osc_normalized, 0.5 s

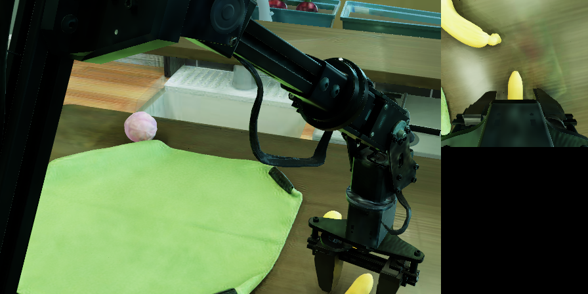R 298 -166 17, 0 0 -100, -21 -98 0, 43. Camera -151 -199 404, 82 29 -49, 34 -94 0

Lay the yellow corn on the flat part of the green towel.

[0.000, 0.006, 0.075, 0.000, 0.000, 0.000, 1.00]
